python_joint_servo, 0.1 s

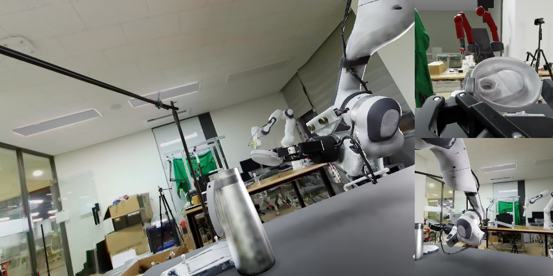R joints -26 50 23 -103 76 88 35, 582 218 228, -7 98 20, 100 8 -3, 80. Camera 18 389 207, 98 -3 22, 4 -95 -32
arm.servo_j([-0.448, 0.865, 0.399, -1.792, 1.325, 1.528, 0.609])
arm.gripper.move(0.080)

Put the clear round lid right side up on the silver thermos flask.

arm.servo_j([-0.477, 0.871, 0.454, -1.804, 1.340, 1.477, 0.223])
arm.gripper.move(0.041)
